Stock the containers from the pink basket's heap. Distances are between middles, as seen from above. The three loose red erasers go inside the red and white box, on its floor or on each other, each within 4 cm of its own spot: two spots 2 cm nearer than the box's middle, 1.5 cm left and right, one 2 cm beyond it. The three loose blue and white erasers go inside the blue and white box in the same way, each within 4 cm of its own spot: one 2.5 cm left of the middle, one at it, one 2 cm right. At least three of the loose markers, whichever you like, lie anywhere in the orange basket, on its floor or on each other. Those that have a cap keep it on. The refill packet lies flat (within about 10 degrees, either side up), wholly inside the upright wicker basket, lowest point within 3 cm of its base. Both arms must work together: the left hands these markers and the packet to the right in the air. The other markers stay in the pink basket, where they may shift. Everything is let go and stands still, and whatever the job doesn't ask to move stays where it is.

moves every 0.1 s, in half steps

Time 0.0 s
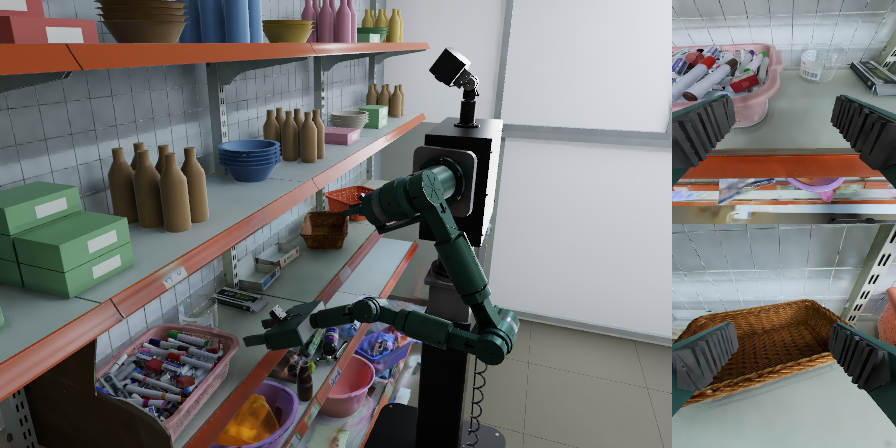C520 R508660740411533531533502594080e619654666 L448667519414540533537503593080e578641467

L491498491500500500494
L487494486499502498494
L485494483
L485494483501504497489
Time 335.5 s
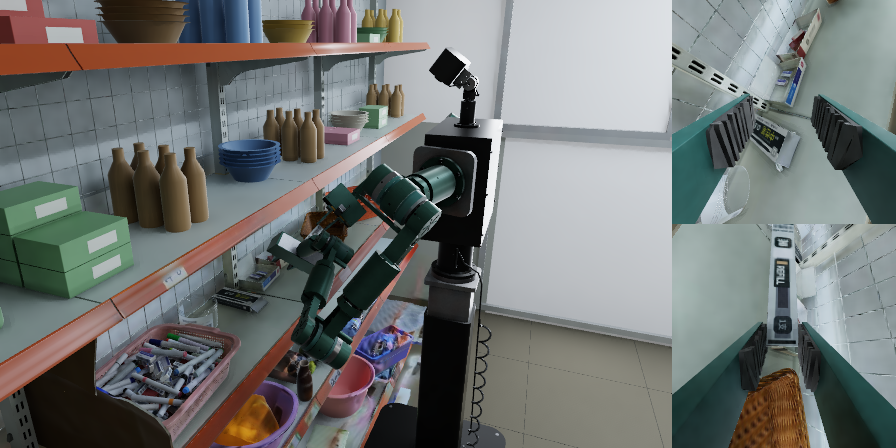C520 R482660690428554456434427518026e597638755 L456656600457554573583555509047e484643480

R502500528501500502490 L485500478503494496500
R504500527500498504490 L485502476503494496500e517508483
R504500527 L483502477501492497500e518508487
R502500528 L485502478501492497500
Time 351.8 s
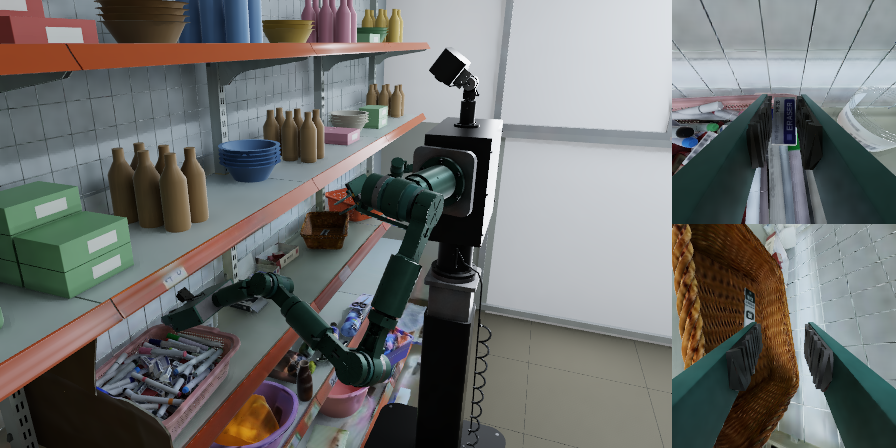C520 R500660744416538461452414518036e631613772 L395657521419548533538500593020e508646455

R528498494500506500500 L511502524
R526500494500506500500 L511502524
R526498494 L511504524500502500490
R526498494500504500500 L511502524
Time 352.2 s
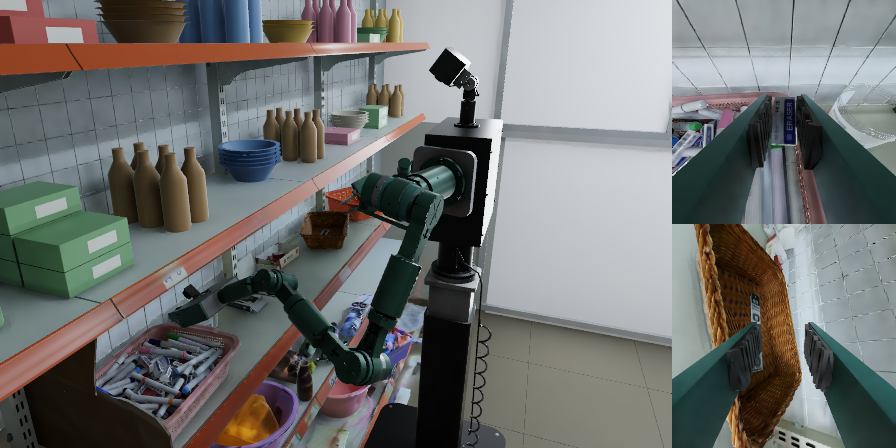C520 R505659743415538464453414520036e636608773 L397658526419548534539500592020e508648459

R526498494500506500500 L512502525499502498490
R527498492500506500500 L512502525
R527498492500506500500 L509502524
R522500496 L509502524500502500490
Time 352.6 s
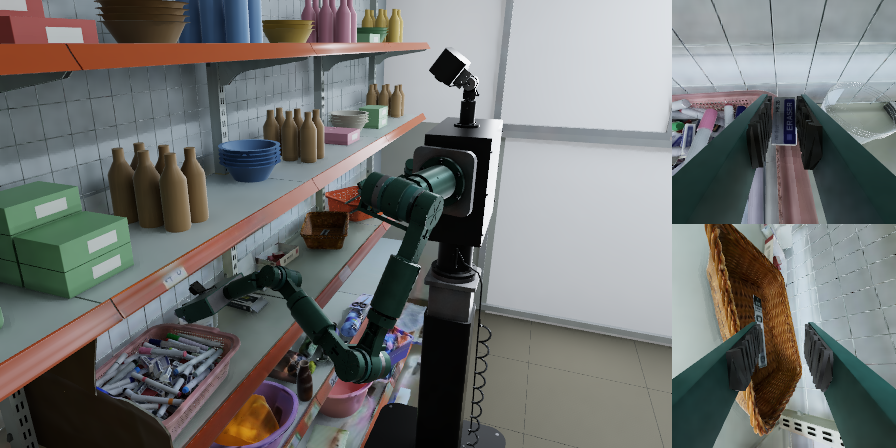C520 R511658741413537468455414522036e640602774 L399658532420549535540500592020e508649462

R516500497500504500500e514488498 L511502524
R515498495 L511502524499502498490
R517498494500502500500 L512502525
R516500497500504500500 L511502524
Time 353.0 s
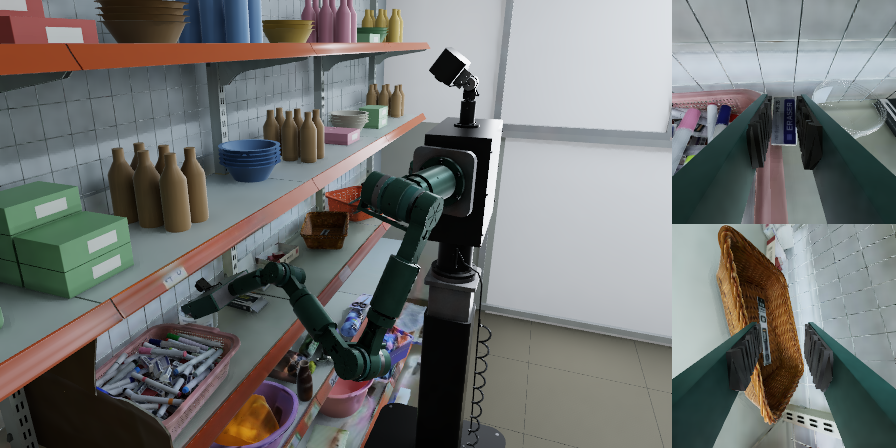C520 R514657740412537470456414524036e643599774 L402659537421550536541500591020e508651466

R508500498 L511504524500502500490
L510502526
L510502526499502498490
L511502524
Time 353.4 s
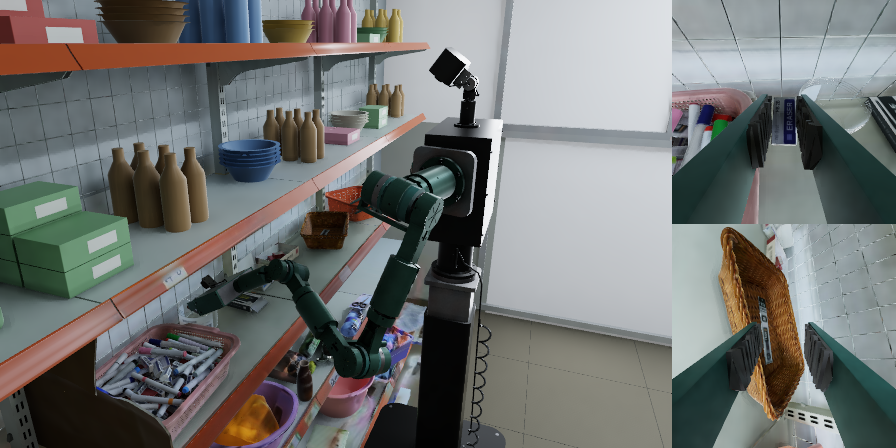C520 R515658740412537471455414524036e643597775 L404660543422551537543500590020e508652470

L510502522
L511502524500502500490
L512502525
L511504524499502498490
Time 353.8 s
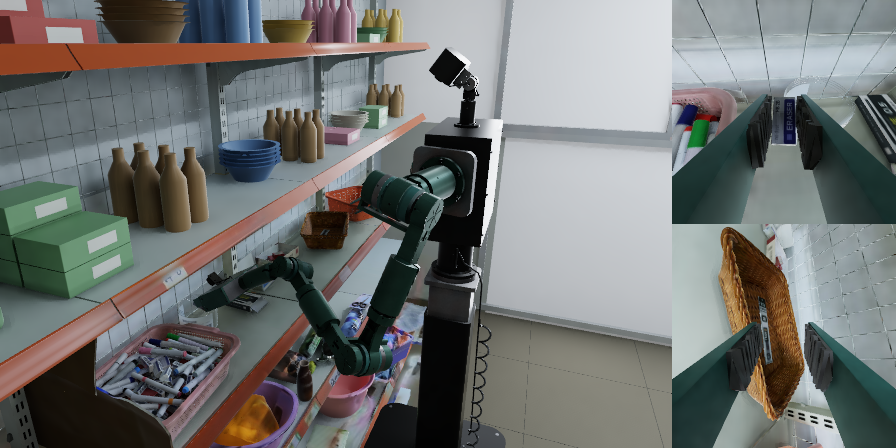C520 R515658740412537471455414524036e643597775 L407660548423551538544500590020e508653473

L512502525
L509502524
L509502524500502500490
L511502524
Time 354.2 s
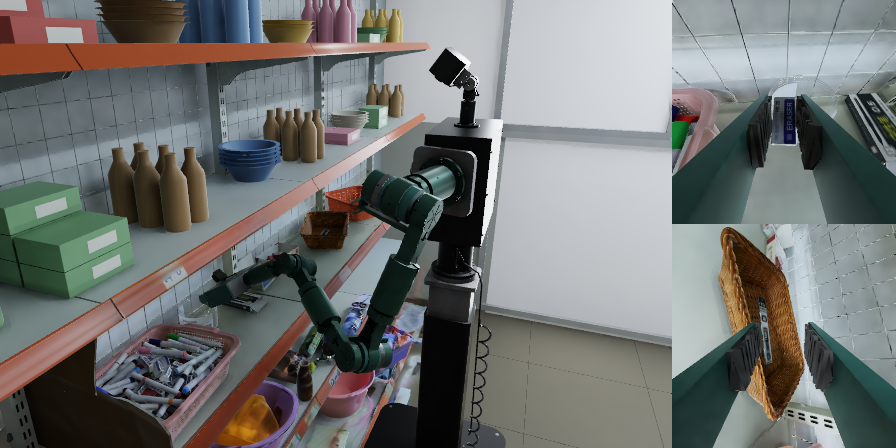C520 R515658740412537471455414524036e643597775 L409660554423551539545500589020e508654477

L511502524499502498490
L512502525
L511502524
L511504524500502500490
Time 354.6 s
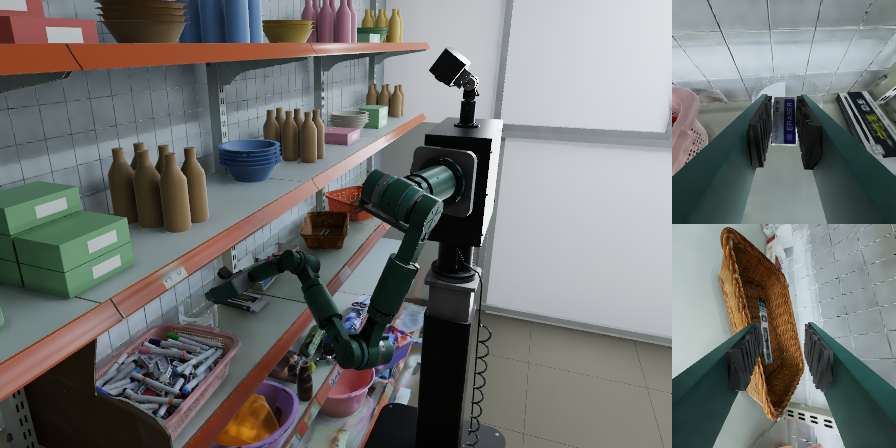C520 R515658740412537471455414524036e643597775 L412661559424552539546500589020e508655481

L509502524
L510502526499502498490
L512502525
L511502524
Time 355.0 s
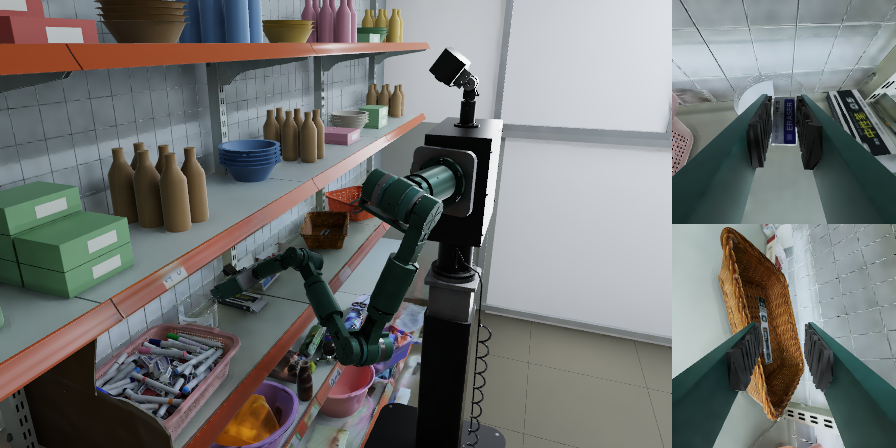C520 R515658740412537471455414524036e643597775 L414662565425553540547500588020e508656485

L511502524500502500490
L511502524
L509502524499502498490
L511502524
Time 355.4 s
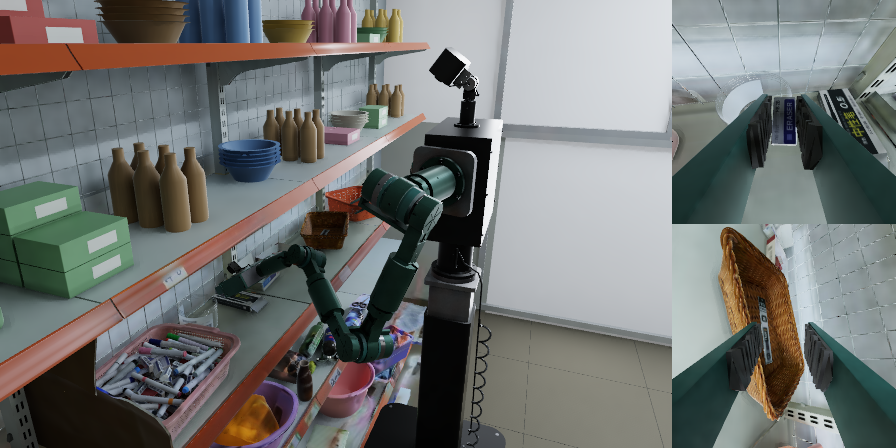C520 R515658740412537471455414524036e643597775 L416662570426553541549500587020e508656489

L511502524e509504524
L511502524500502500490
L512502525
L510502526499502498490
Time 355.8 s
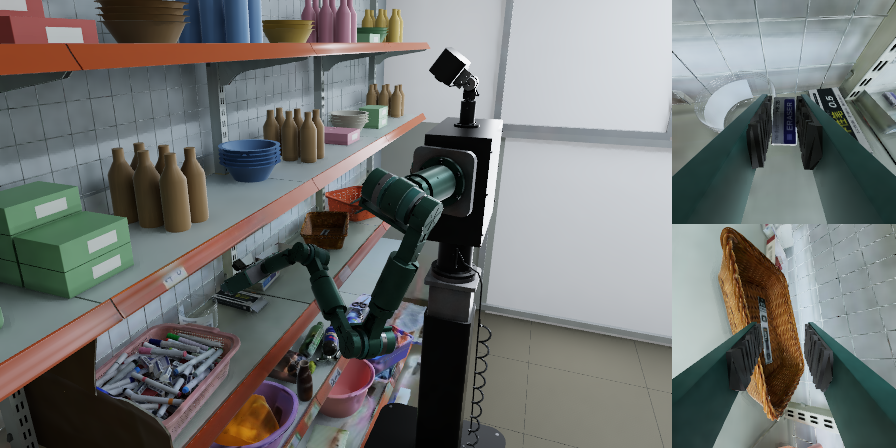C520 R515658740412537471455414524036e643597775 L419663575427554542550500587020e510657493

L510502526
L511502524
L511504524500502500490
L511502524
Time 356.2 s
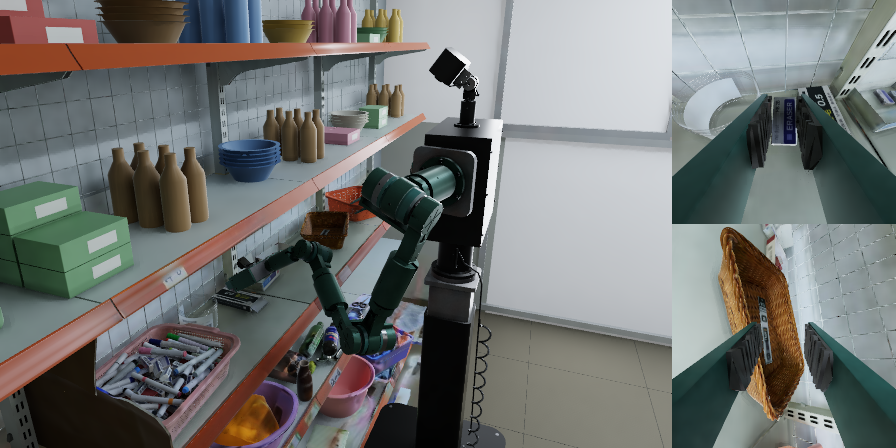C520 R515658740412537471455414524036e643597775 L421664581428554543551500586020e510657497

L511502524499502498490
L511502524
L509502524
L510502526500502500490
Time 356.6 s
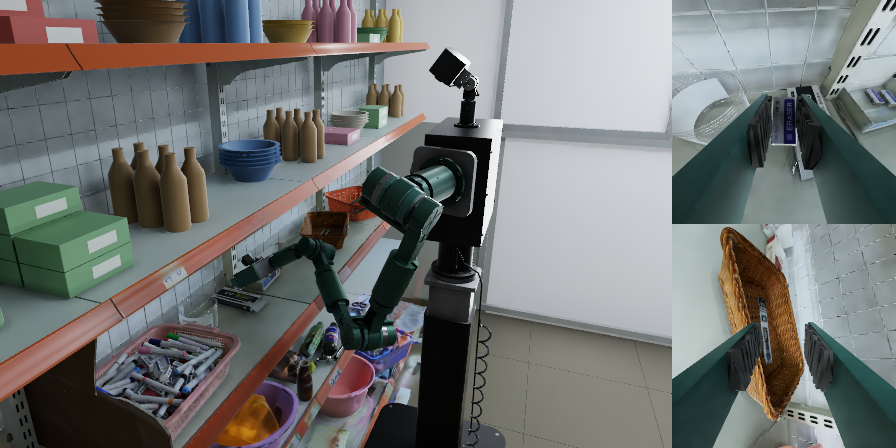C520 R515658740412537471455414524036e643597775 L423664586429555543552500585020e510657502

L512502525
L511502524499502498490
L511502524
L511502524
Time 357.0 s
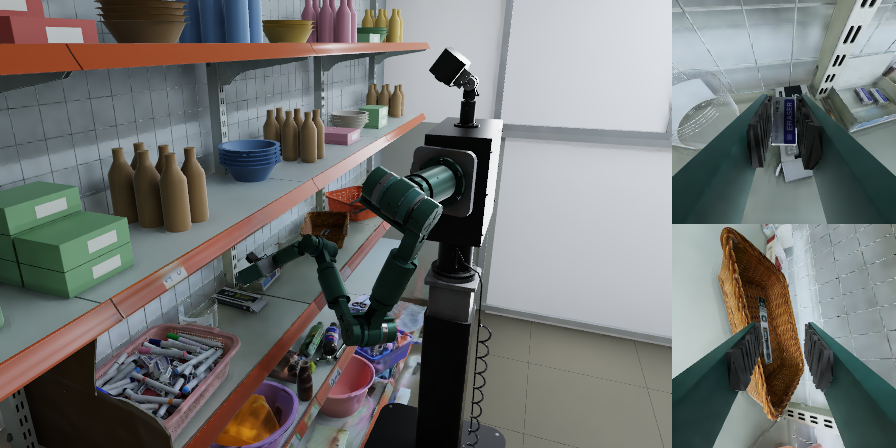C520 R515658740412537471455414524036e643597775 L426665592430555544553500585020e511657505

L511502524500502500490
L511502524
L510502526499502498490
L510502526
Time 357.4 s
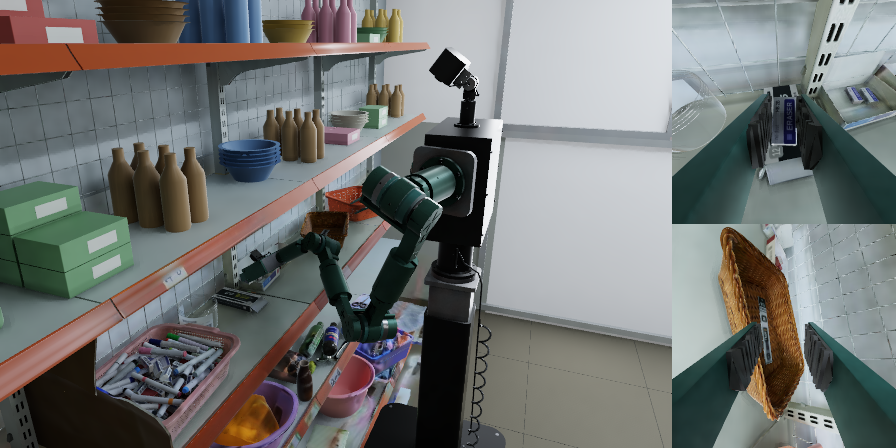C520 R515658740412537471455414524036e643597775 L428665597430556545554500584020e511657509

L511502524
L511502524500502500490
L511502524
L511502524500502500490
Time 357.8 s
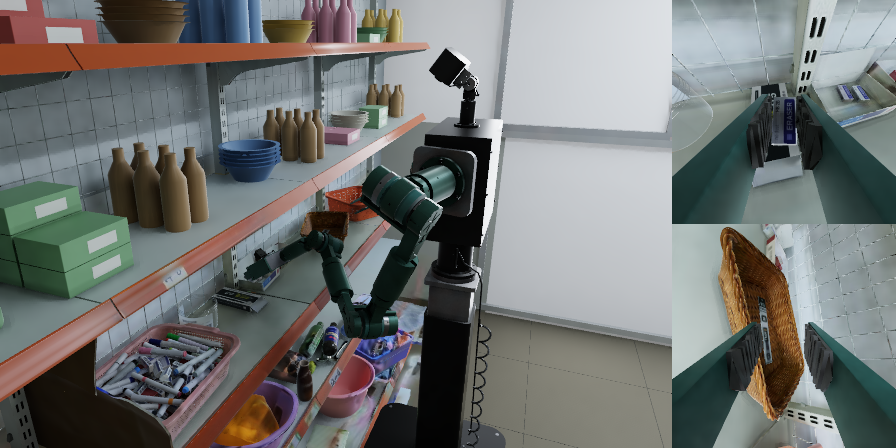C520 R515658740412537471455414524036e643597775 L431666602431557545555500583020e512656513

L512502525
L510502526499502498490
L510500526
L509500524
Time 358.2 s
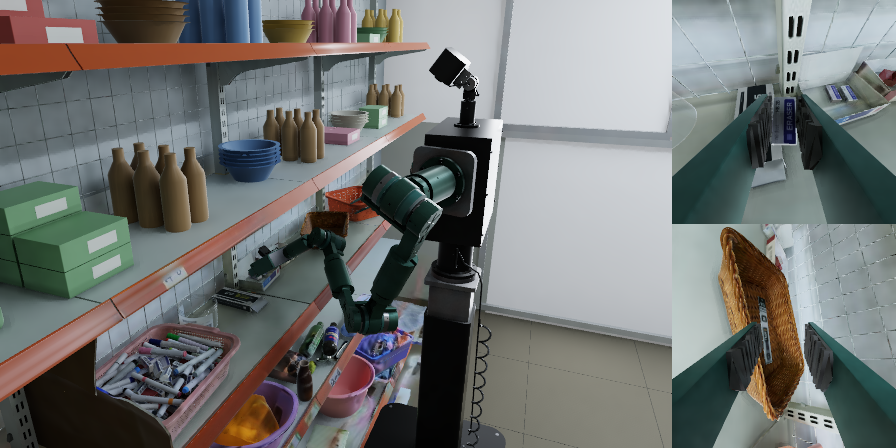C520 R515658740412537471455414524036e643597775 L433667608432557546556500583020e512655517

L511502524500502500490e486494507
L512502525e480494505
L509502524499502498490
L511502524
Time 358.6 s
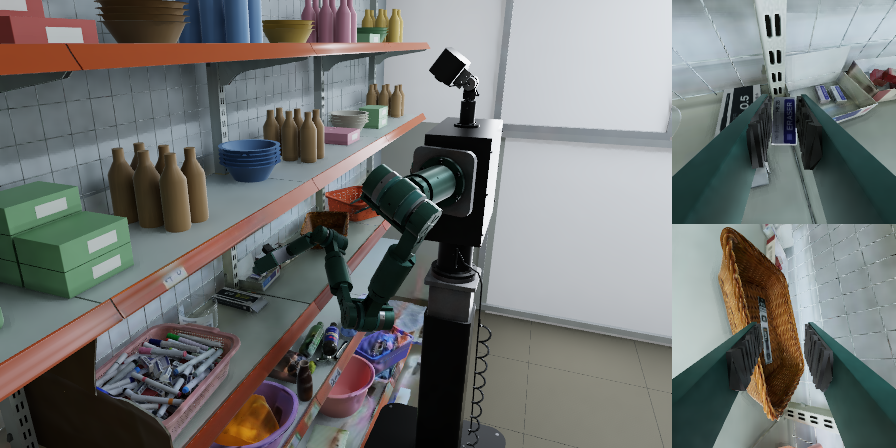C520 R515658740412537471455414524036e643597775 L436667613433558547558500582020e510654519

L511502524
L511502524500502500490
L509502524e482492508
L509502524499502498490e479490507
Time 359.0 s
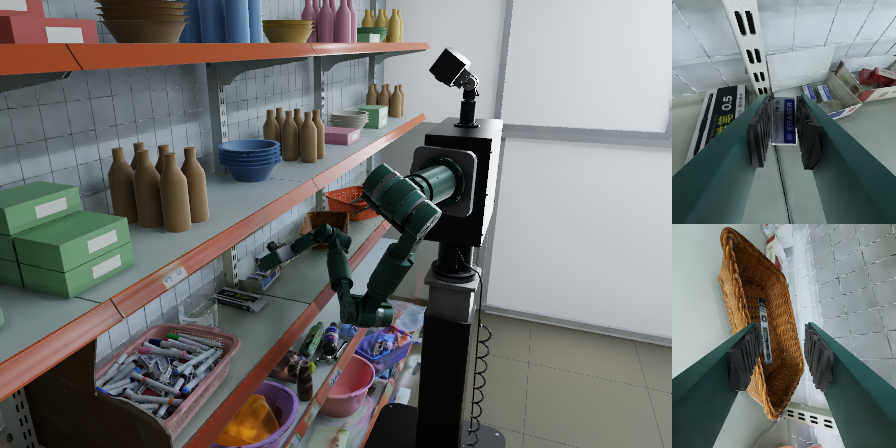C520 R515658740412537471455414524036e643597775 L439668619435558548559499581020e509653522

L504500514
L505500511
L508502516
L508500518500502500490e485492505
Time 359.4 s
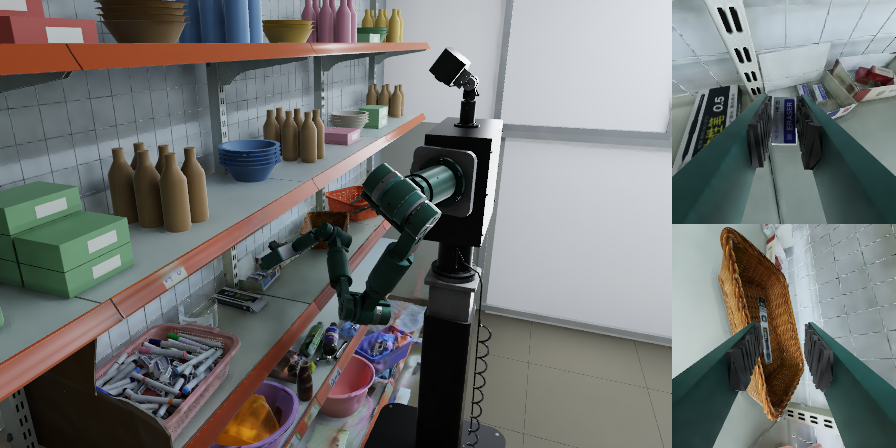C520 R515658740412537471455414524036e643597775 L440668623435559549560499580020e508652524

L507500514e478492501
L503500512
L503502512
L505502511
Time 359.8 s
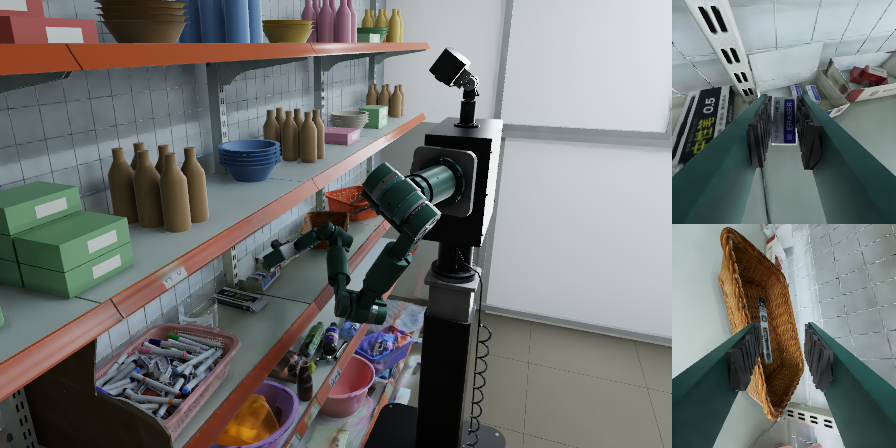C520 R515658740412537471455414524036e643597775 L441669625435559549560500580020e506651525

L504500509
L502500508500502500490e480492500
L503500505e477492498
L500500504
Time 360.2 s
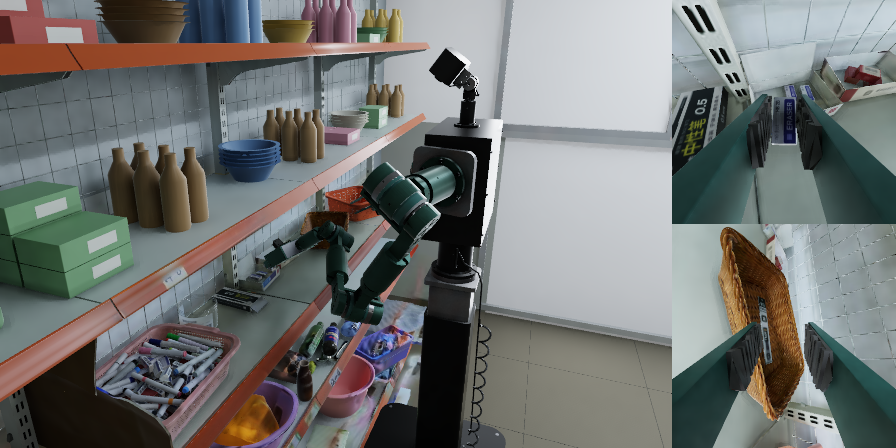C520 R515658740412537471455414524036e643597775 L442669627436559550561499579020e504650526

L501500506
L503500505
L503500507
L503500507e484492503
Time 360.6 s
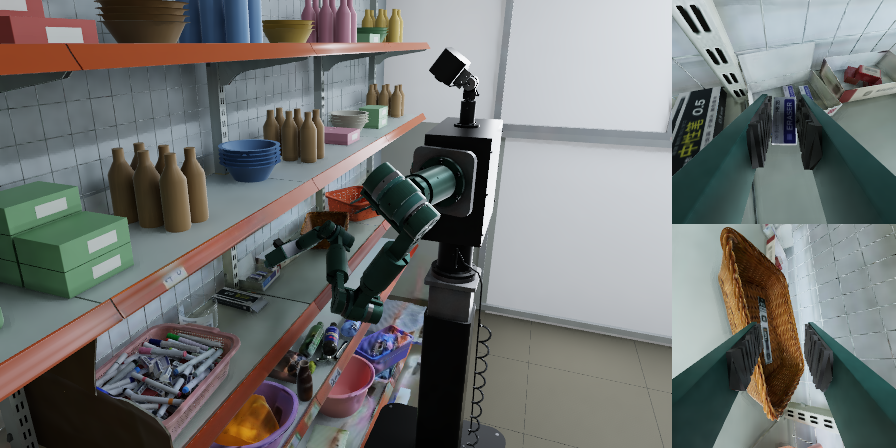C520 R515658740412537471455414524036e643597775 L443669629436559550561499579020e503649526

L503500507e478492501
L501500506497502499490
L501500506
L503500505
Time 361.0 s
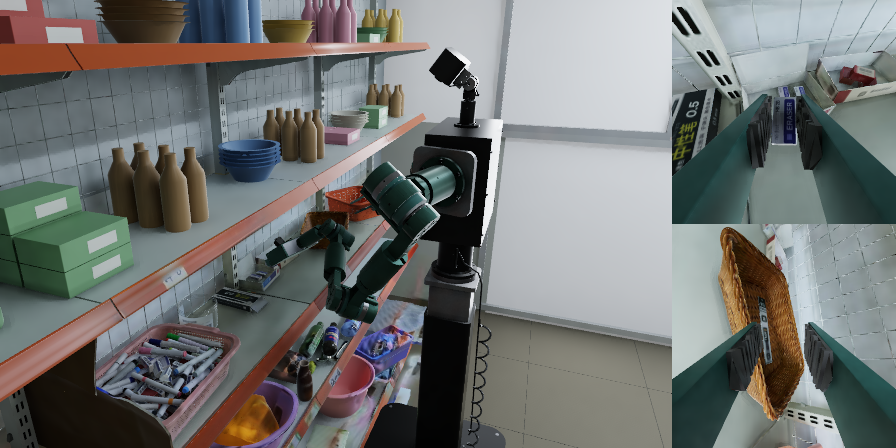C520 R515658740412537471455414524036e643597775 L443669630437559550561500579020e501648527

L503500507
L503500505
hold
Le489496496
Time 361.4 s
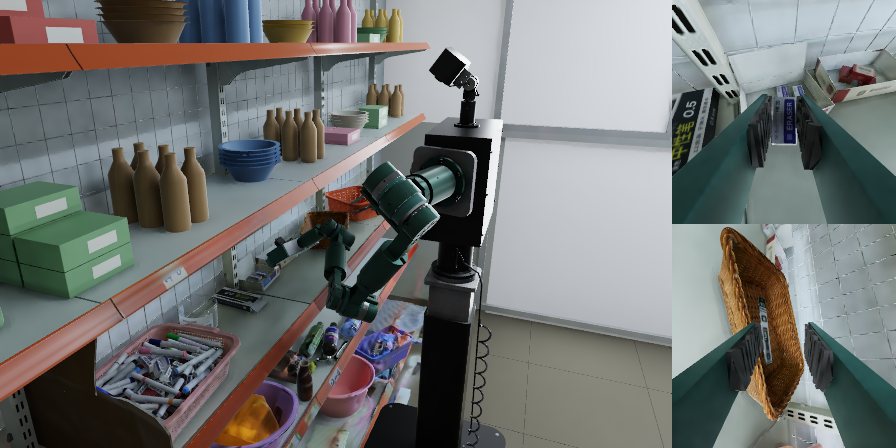C520 R515658740412537471455414524036e643597775 L444669631437559550562500579020e501648528

Le489496496
hold
hold
hold
hold
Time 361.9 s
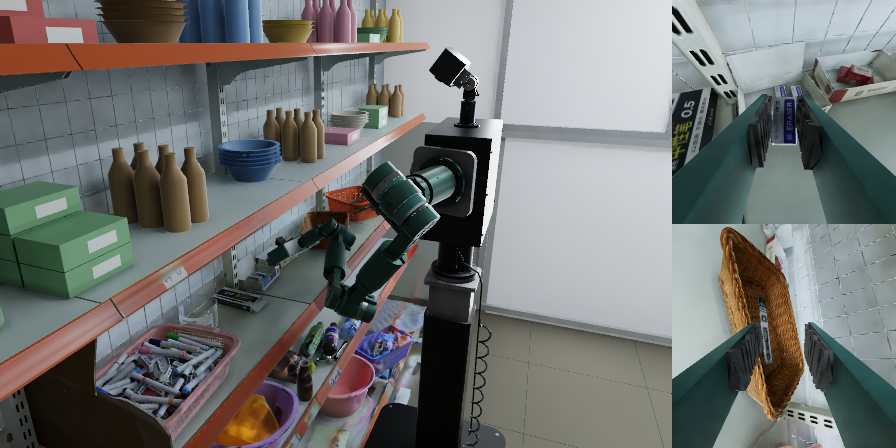C520 R515658740412537471455414524036e643597775 L444669631437559550562500579020e500647528

hold
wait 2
L487504501498496496490
L478508504495492494490
L479506503495494494490
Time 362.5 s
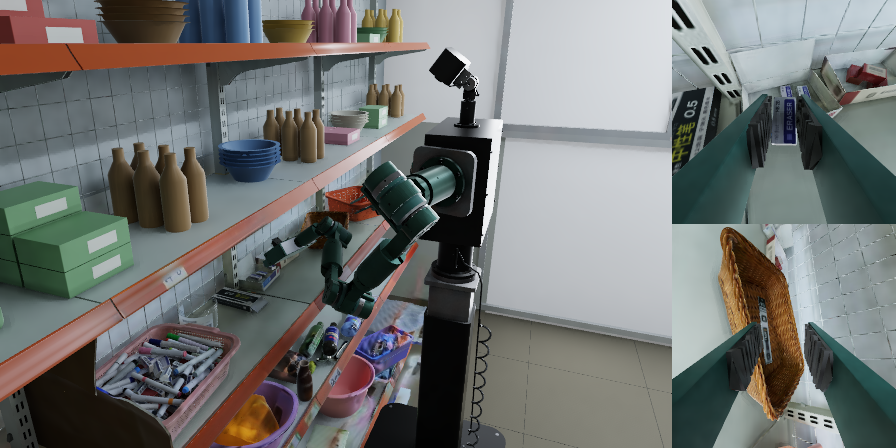C520 R515658740412537471455414524036e643597775 L441670631437562546559500581020e498645531

L480506505495494494490
L476510505495492494490
L477508507495492494490e473474523
L476508505494492492490e469470523
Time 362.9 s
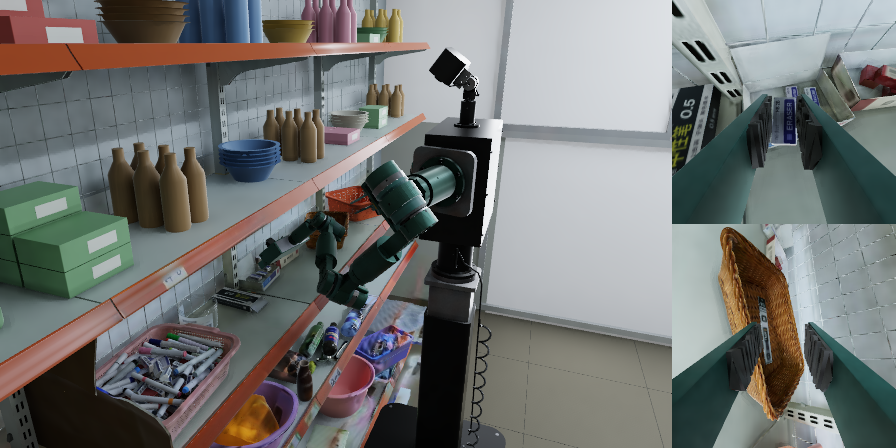C520 R515658740412537471455414524036e643597775 L436672633438568540554500584020e495641536

L478504506496496495490
L482508504496496495490
L479512503495494494490
L478512504495492494490
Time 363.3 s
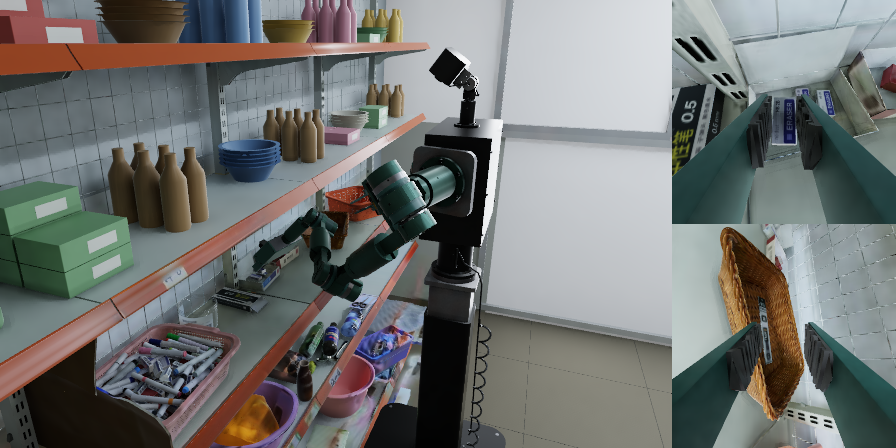C520 R515658740412537471455414524036e643597775 L431675632439572533550502587020e492637540

L478512504497492493490
L485510505497496495490e479476512
L488510503498498496490e479480507
L487512501498496496490
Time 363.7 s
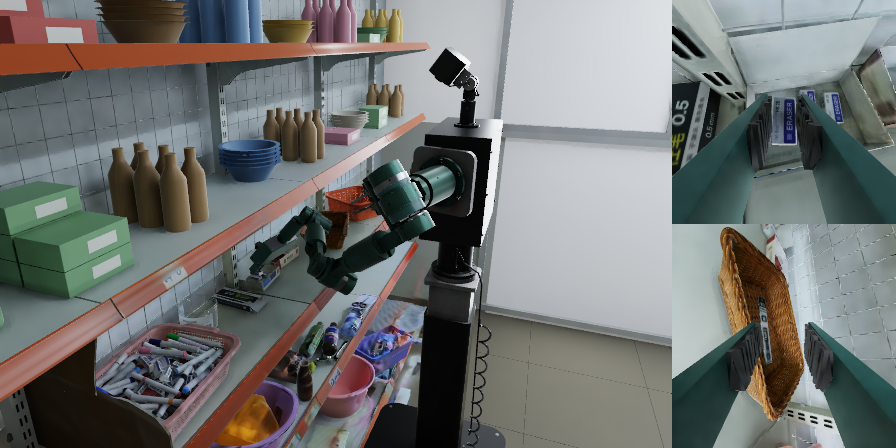C520 R515658740412537471455414524036e643597775 L428678633441575529547502588020e489633543

L487514501
L490512502498498496490
L492510502
L493508503499498498490
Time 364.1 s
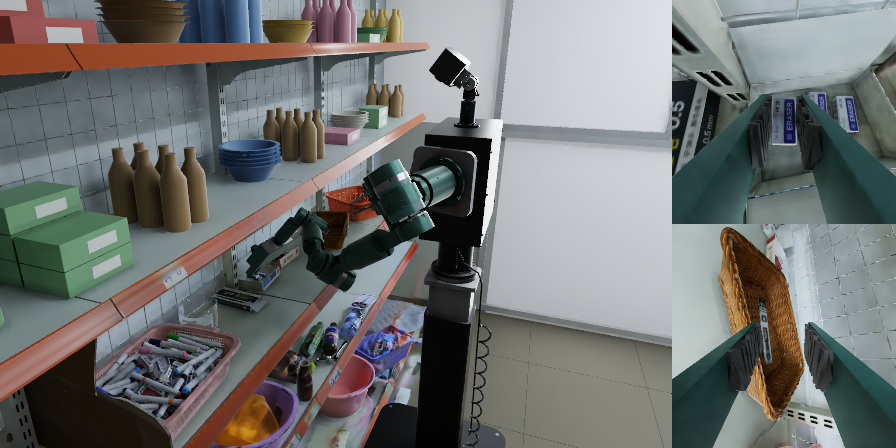C520 R515658740412537471455414524036e643597775 L425681633442577527545502589020e488631545

L496506502e486486504
L499506503e485488500
L499508503
L499508503
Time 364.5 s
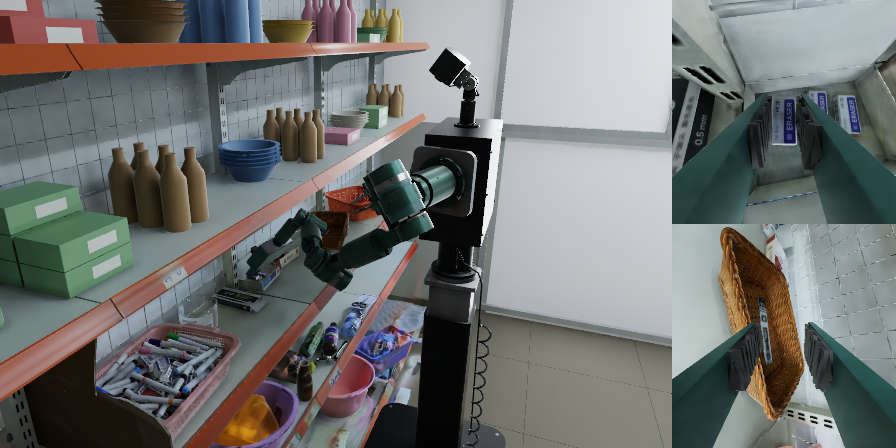C520 R515658740412537471455414524036e643597775 L425682633442577527545502590020e487630545

L499508503
L499508503499500498490
L499508503
L499506503
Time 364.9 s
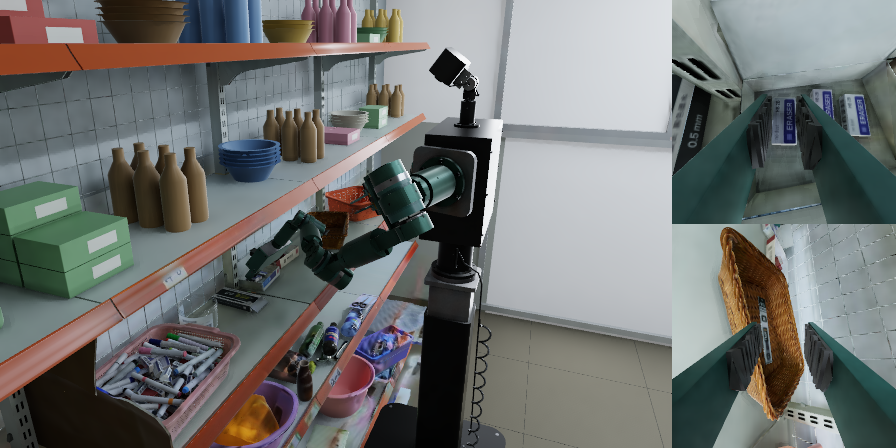C520 R515658740412537471455414524036e643597775 L425684633443578526544502590019e487629546

L500506500e490492498
L501508502e488492499
L499508503
L499508503
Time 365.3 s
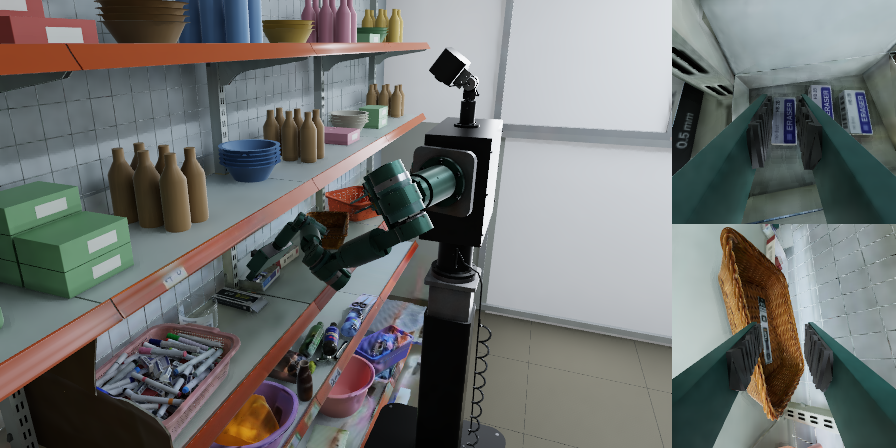C520 R515658740412537471455414524036e643597775 L425686634443578526545502590019e486628546

L501508502
L501506502
L501502502500498500514
L501500502500500500510
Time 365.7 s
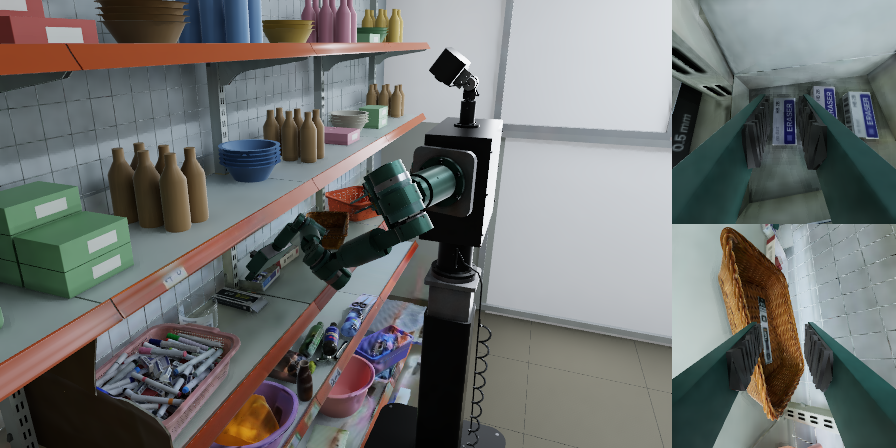C520 R515658740412537471455414524036e643597775 L425686634443578526544502590027e486628546

L500500500500500500506e492496497
hold
hold
hold
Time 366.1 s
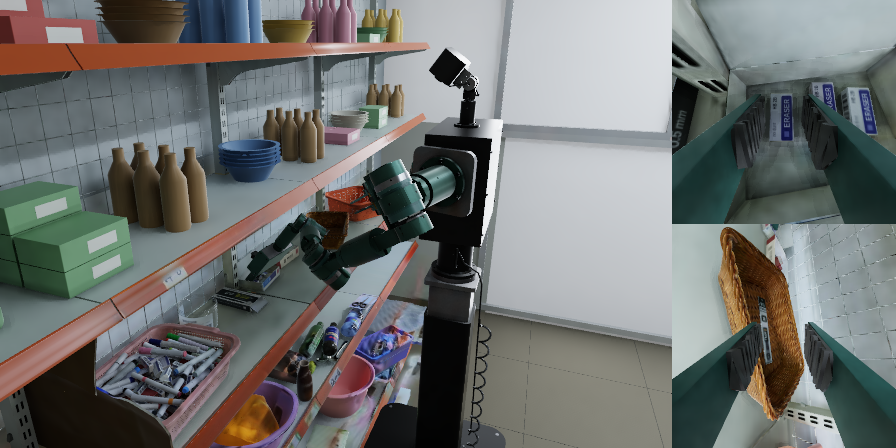C520 R515658740412537471455414524036e643597775 L425687634443578526544502590030e486628546

hold
hold
hold
hold
L499488498503500505500
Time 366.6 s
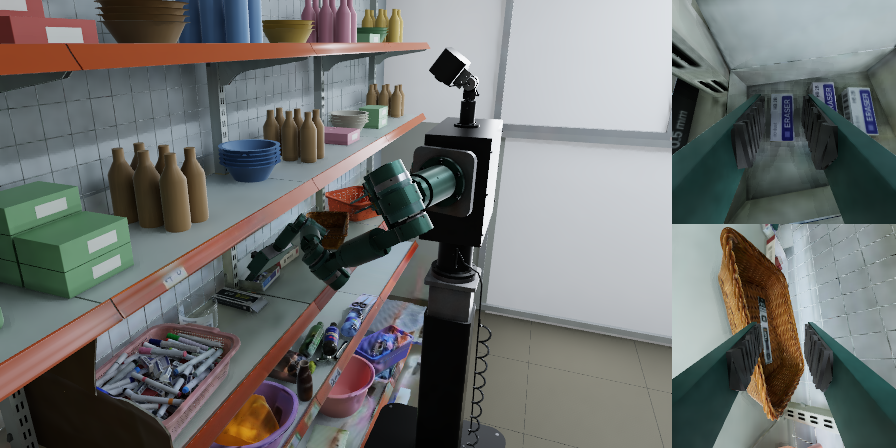C520 R515658740412537471455414524036e643597775 L425686635442577527544502590030e486628546

L499476498504500509500
L500474496505502511500
L506476493504502509500
L511480490504502509500
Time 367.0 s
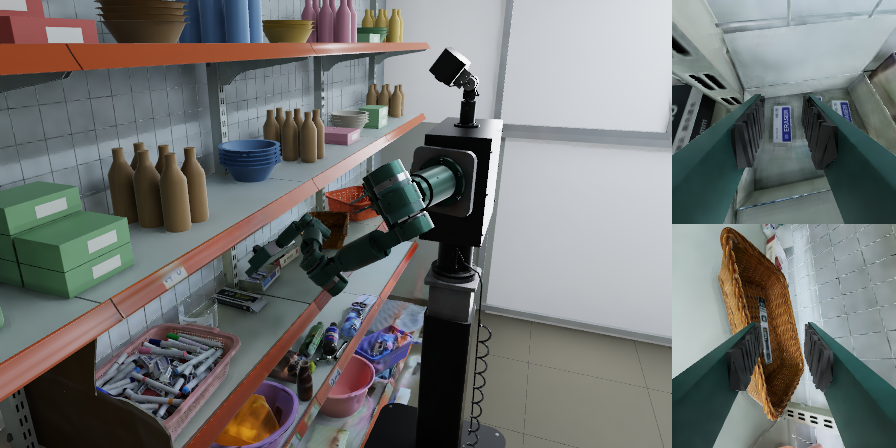C520 R515658740412537471455414524036e643597775 L426680634437571531545501589030e485630542

L514480491504504509500
L514480491503504507500
L510482493503504507500
L514488491504504505500
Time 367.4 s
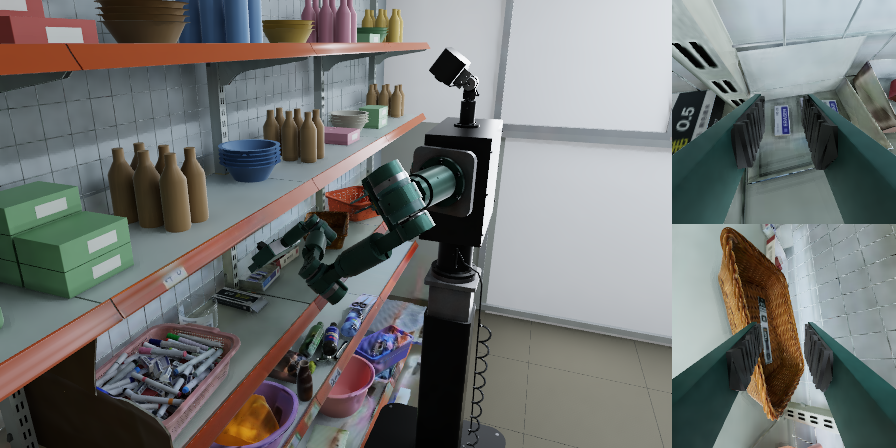C520 R515658740412537471455414524036e643597775 L429675633434567535548501588030e484634537

L519490489504506505500
L521488488503506505500
L521488488502506504500
L520490491504506503500
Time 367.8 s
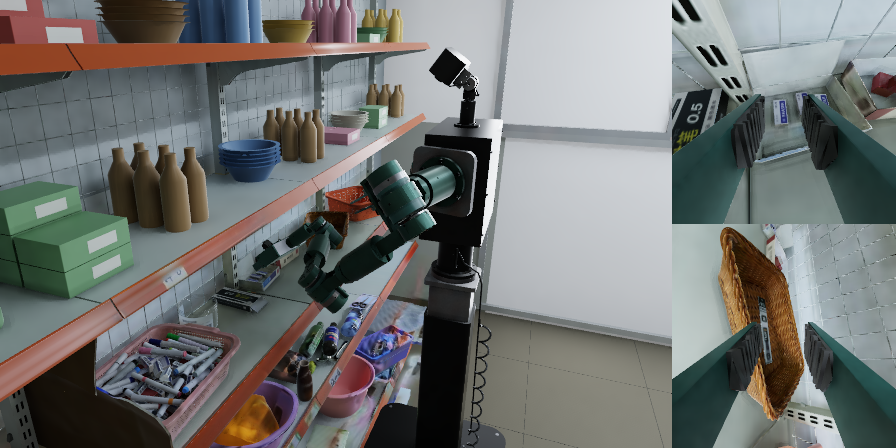C520 R515658740412537471455414524036e643597775 L433672631434564540552500585030e484637531

L517492490504506503500
L517494490502504504500
L515496491501504502500
L515496491501504502500
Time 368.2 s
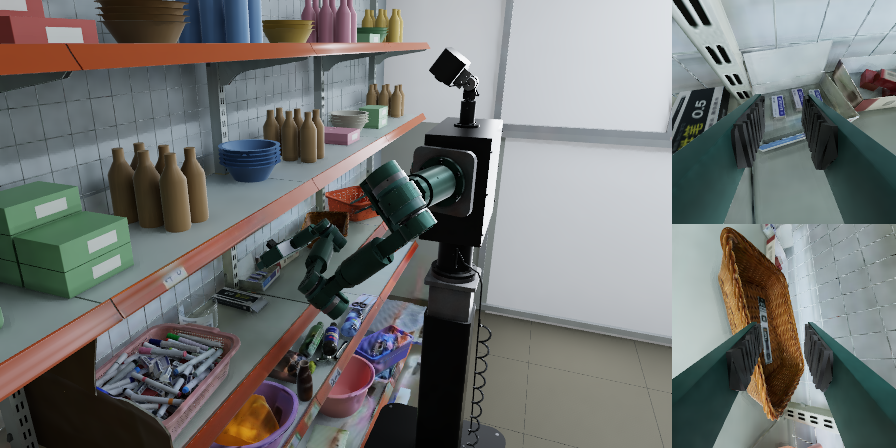C520 R515658740412537471455414524036e643597775 L437671629434561544555500583030e484639527

L514496491501504502500
L512498492
L510498493501504502500
L509498496
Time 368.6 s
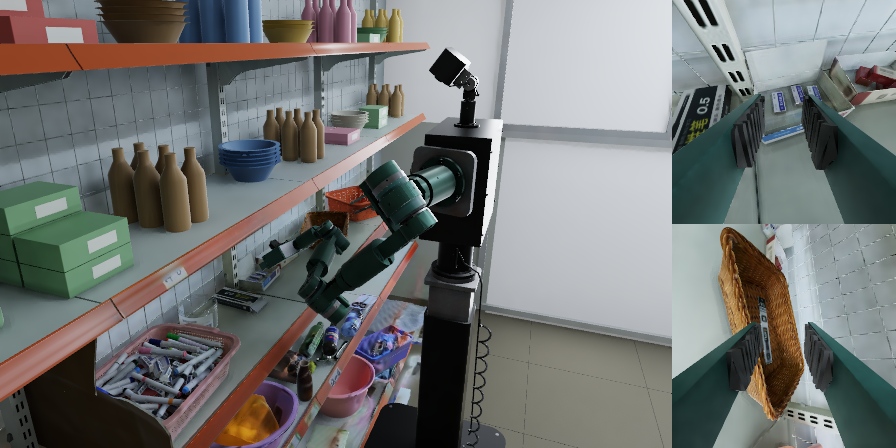C520 R515658740412537471455414524036e643597775 L439670627435561545557500582030e484640524

L508498494500502500500
L505498497
L505500496501502502500
L506498495
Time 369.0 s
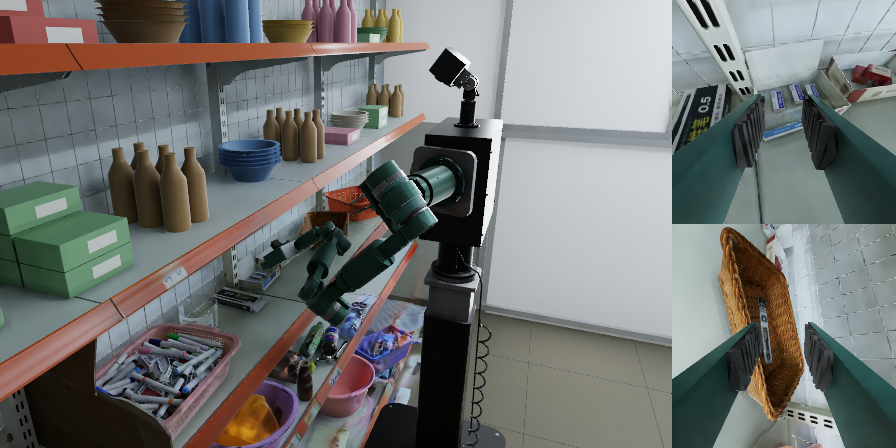C520 R515658740412537471455414524036e643597775 L441670626435560547558500581030e485641523

L507498497500502500500
L507498497
L506500495503502501500
L507498497
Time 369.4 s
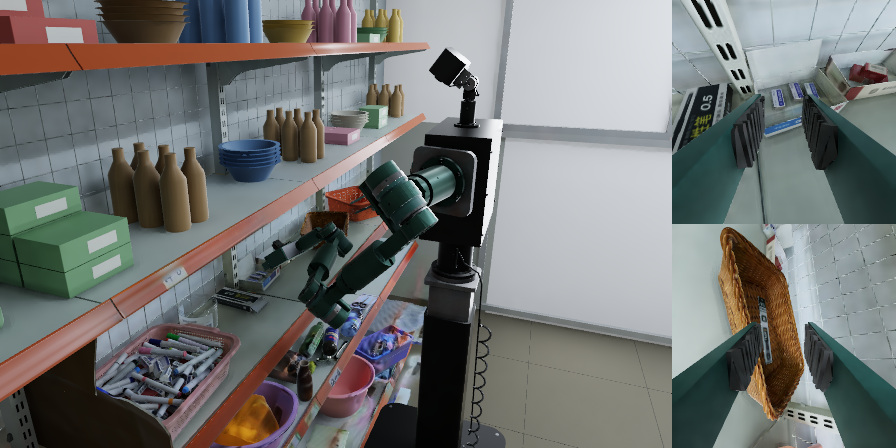C520 R515658740412537471455414524036e643597775 L442669625435559548559500580030e485642521

L507498497500502500500
L507498497
L506500495500504500500
L507500497
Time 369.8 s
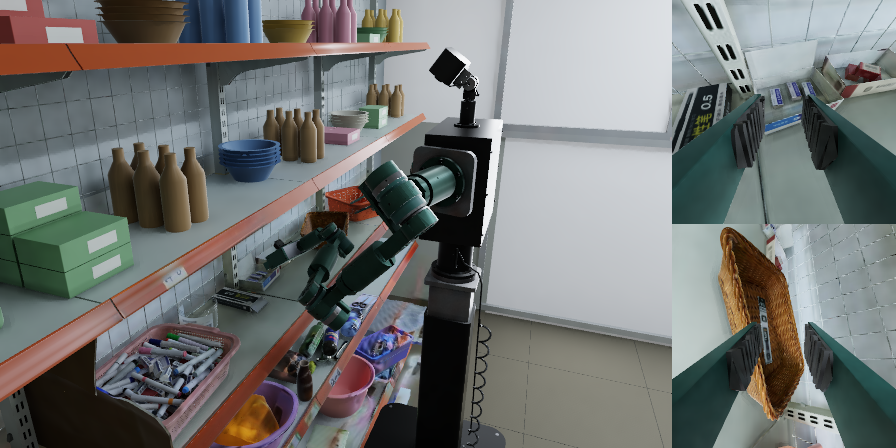C520 R515658740412537471455414524036e643597775 L443669624436559549561500579030e485642520

L504500498
hold
hold
hold
